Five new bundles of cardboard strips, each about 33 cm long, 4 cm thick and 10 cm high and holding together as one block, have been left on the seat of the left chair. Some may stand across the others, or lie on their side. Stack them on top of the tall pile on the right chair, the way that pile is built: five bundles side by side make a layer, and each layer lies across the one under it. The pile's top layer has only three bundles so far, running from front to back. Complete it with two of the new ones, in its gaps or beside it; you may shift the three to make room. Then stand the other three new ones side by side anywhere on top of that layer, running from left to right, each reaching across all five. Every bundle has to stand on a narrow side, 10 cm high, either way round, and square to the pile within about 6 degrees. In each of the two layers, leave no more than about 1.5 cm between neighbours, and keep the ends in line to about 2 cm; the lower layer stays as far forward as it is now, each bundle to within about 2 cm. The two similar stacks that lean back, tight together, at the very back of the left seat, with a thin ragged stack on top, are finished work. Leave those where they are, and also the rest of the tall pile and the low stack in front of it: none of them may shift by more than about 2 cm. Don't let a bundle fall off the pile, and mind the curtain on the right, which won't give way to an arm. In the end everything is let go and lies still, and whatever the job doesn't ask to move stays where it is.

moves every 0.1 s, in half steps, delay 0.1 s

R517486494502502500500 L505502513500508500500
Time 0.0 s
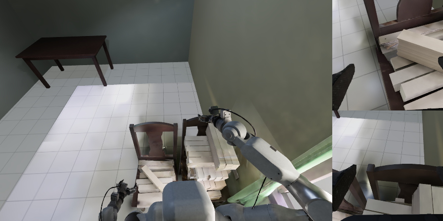C548 R561680402485557581598501517101e626642265 L427795336517560578597503476100e435748189

R536472488504504501500 L510504527498518500500
R556456484506506501500 L514508548498532500493
R566450482508508500500e514516450 L519512561496540501493e358498584
R572444481510510500500e509514445 L517514572496546503490e345488609
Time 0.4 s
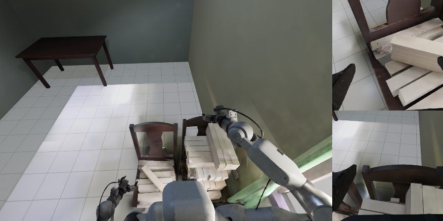C548 R568674399487555583599501515101e629645261 L430796342530561573592502460097e422750197

R573446479508510500500 L522516575496550503493
R572446481509508502500 L519516572496548503491
R572444481511508502500 L518516566496548503494
R572444481508508500500e491502447 L521518555496550503493
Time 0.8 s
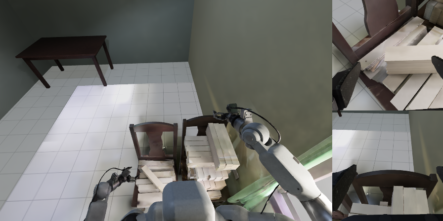C548 R582664395492550586600501509101e632649252 L436798356553563557572502430087e395746222

R569444480508508500500e478490441 L522518547496548503495
R566452482508510498500 L525520534496548503494
R552464485506508501500 L528518527496548503500
R527480492e477484470 L532516518499548504500
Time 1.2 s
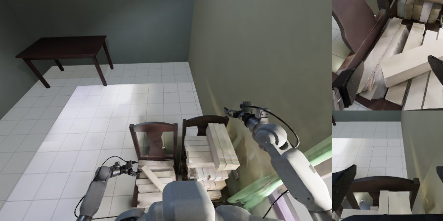C548 R594654392496545589600500504101e630649243 L442802363569565532542501409080e383742249

R512492498e466472472 L537514513500548502500
R508500498 L543512499500550500500
R506502499 L544512493500548500500e515510593
Re470476484 L547512480500548500500e511498583
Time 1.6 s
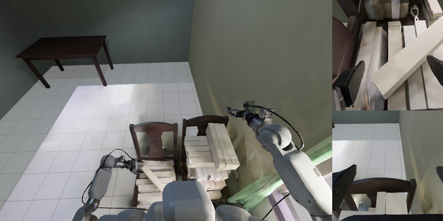C548 R596652391497544590600501503101e626646239 L450805363575566506506501400078e386748269

Re459468480 L546516466498550502500
R506500499 L551518461500550502500
L546518458498550502500
Re462474485 L543518452499550504500e501424594
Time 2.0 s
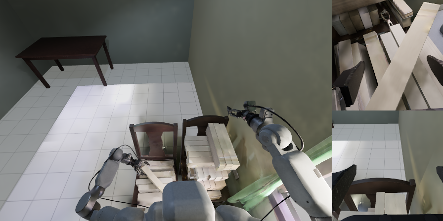C548 R597652391497544590600500503101e622643237 L461807356573565479471502404078e387743286

Re451466481 L541520453499552506500
R504500499 L542518455499550504500
L539516459498546502500
Re463476487 L524514468499534504500
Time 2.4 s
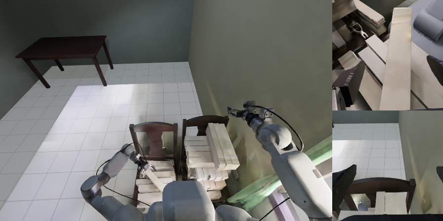C548 R597652391497544590600500503101e617640235 L470810346560566455440501420078e390731303

Re454472487 L518512478501524504500
L508506488500512502500
L503502495e504488511
hold
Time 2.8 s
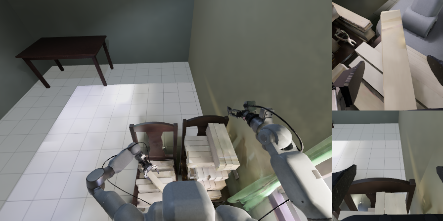C548 R597652391498544590600500503101e613638234 L474812343552567447429500430078e393727311

hold
hold
hold
hold
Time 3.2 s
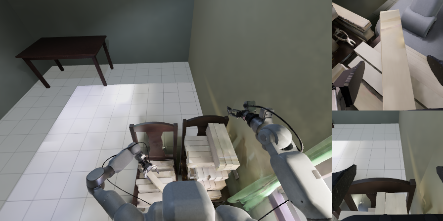C548 R597652391497544590600501503101e613637234 L473812343552567447429500430078e394726312

hold
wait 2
L498524498502500502500
L497550496505500505500
L496570489503500505500
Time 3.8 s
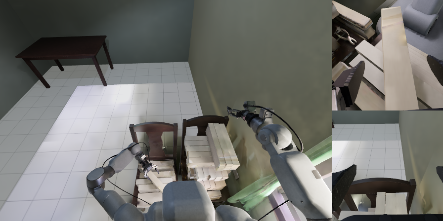C548 R597652391497544590600501503101e612637234 L473815343551569449429501430078e394726312

L498576488503500504500e513512512
L496568493e515510515
L493556493
L496530499498500502460
